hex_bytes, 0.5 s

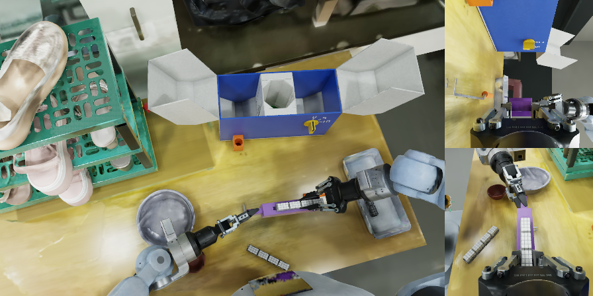R 212 1029 138, -68 73 -12, -13 4 99, 20. L 86 1053 121, 88 9 46, 8 -100 5, 30. Camera 1178, 0 96 27, 100 0 0

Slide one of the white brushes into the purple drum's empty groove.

845802835800800800FFF8007FC7FF800800800FFF
